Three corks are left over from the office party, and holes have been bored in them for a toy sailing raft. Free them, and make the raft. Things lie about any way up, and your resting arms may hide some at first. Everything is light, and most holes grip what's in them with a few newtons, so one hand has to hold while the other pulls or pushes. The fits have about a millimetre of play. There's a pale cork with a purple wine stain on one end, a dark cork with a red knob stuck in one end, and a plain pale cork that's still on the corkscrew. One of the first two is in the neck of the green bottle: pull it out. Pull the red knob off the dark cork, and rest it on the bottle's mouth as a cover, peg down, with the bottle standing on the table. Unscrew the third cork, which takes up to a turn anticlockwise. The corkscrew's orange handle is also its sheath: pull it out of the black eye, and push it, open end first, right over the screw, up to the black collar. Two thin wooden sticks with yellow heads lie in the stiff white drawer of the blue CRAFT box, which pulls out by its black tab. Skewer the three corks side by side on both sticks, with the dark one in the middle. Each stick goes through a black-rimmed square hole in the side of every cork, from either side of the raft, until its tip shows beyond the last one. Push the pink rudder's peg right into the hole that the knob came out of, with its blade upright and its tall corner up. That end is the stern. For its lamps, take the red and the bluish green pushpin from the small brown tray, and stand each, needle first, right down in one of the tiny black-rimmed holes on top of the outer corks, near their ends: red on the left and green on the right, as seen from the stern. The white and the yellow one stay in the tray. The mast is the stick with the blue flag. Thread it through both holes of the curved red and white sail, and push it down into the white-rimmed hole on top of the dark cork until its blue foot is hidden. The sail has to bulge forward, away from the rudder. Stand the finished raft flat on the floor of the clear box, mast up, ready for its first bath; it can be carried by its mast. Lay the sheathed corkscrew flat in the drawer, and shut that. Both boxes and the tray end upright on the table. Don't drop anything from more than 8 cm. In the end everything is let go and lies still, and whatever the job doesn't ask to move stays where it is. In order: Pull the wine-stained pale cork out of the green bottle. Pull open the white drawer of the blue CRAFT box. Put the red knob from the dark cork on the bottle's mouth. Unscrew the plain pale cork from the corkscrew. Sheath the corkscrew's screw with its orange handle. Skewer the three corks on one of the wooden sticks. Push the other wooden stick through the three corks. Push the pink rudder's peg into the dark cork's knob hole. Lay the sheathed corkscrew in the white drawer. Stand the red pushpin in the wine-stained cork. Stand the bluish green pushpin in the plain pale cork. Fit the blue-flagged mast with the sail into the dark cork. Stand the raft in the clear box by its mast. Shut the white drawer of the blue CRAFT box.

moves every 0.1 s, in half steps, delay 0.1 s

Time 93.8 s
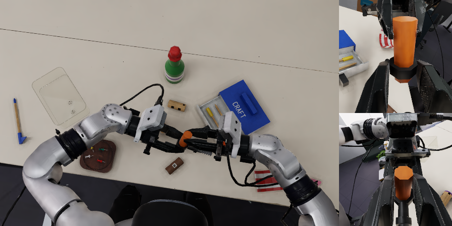C574 R511694291402511518521536591018e579685243 L512704287593520469477467409028e435685271

R510472513503504504490 L496508501
R507480507505502503490 L498506500
R507482507505502505490 L498504500
R507482507505502505490 L498504500
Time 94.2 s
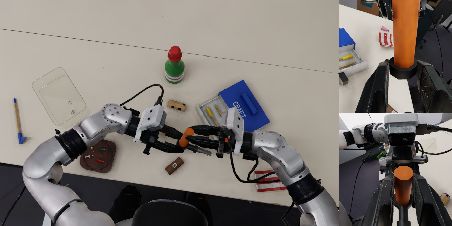C574 R511691292402511518521536591018e579684244 L512705287593521469477466409028e435685271

R507482507505504503490
R505490505
R503496506 L502492500
L502492500
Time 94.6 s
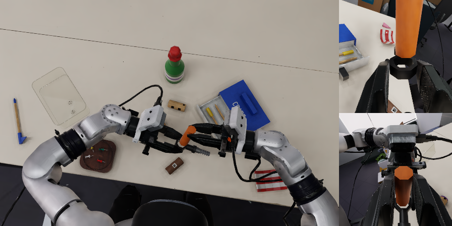C574 R512689293402509520521535591018e580683243 L511706287592523470479465409028e435685271

L502492500
L502494500
L502494500
L502496500
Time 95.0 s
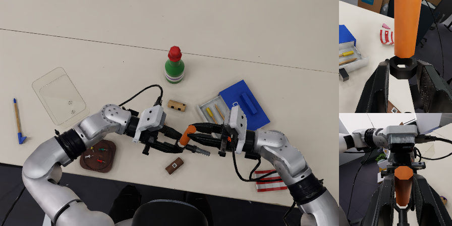C574 R512689293402509520522535591018e580683244 L511706287593522469478466409028e435685271

hold
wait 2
R507496509498504514490 L493494507494492489490
R515492518496508529490 L486492514489484479490
R526488528496510539490 L477490522486478472490
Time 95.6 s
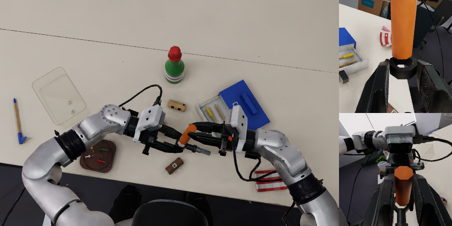C574 R513689294402505521521536591019e579684244 L511705287594518471479465409028e434686270

R534482535496512541490 L474486526488476472490
R540482539496512539490 L472486528488476472490
R542482540496512539490 L470486529488476472490
R540484539496512539490 L470486529485476470490
